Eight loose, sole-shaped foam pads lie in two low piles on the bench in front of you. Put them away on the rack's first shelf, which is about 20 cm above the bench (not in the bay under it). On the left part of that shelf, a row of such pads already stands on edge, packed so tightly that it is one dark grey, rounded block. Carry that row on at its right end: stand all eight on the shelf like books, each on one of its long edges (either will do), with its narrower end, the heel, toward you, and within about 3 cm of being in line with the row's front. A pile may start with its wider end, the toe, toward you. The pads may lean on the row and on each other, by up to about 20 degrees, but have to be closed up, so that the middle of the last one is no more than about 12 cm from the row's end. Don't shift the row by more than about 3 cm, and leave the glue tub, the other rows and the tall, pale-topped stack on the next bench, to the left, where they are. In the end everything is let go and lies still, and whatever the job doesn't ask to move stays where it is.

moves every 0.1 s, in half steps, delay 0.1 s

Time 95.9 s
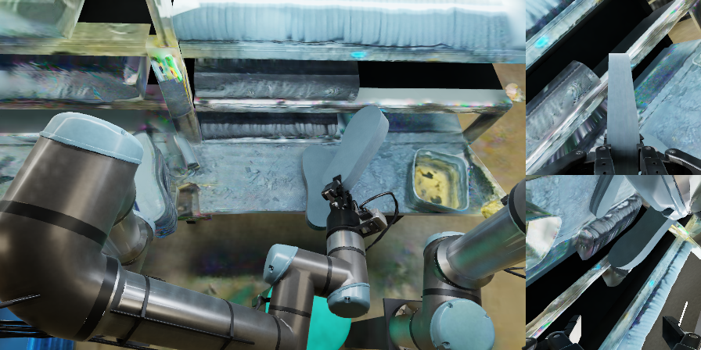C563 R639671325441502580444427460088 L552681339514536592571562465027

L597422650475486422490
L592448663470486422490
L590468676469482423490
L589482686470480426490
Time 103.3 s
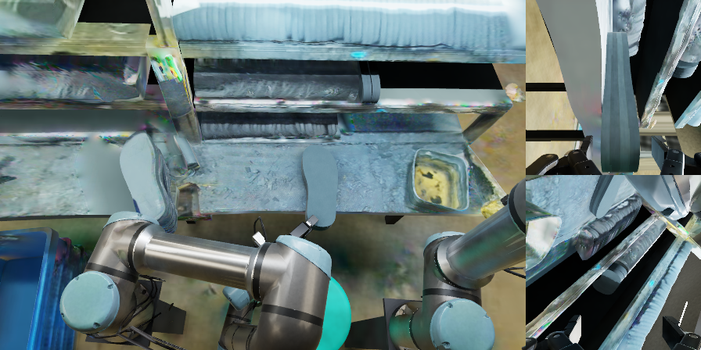C563 R639671325441502580444427460088 L543733329572501569500400500062

L509502509500500500460
L504500505500500500460
L503500504500500500471
L501500503500500500472
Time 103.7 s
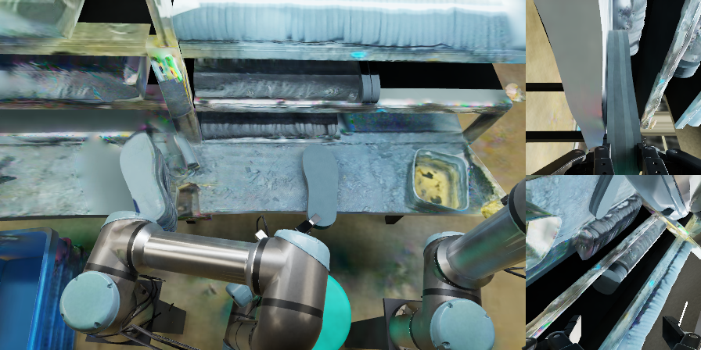C563 R639671325441502580444427460088 L544734331572500569500400500028

L502500501500500500473
L502500501500500500473
L500500500500500500473
L503488499
L506476497
L512452495
L518430492
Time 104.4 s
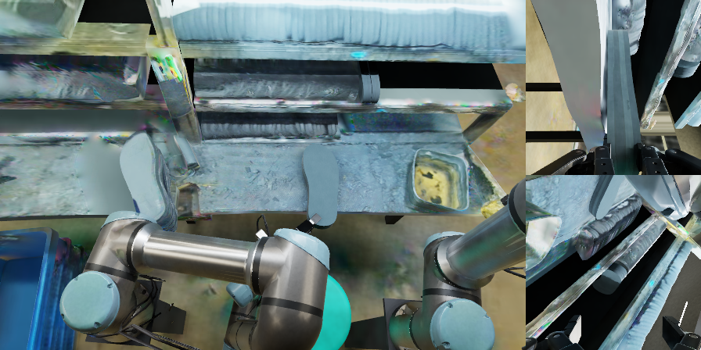C563 R639671325441502580444427460088 L544733331572500569500400500027

L518430492
L517436491
L512456495
L507472495
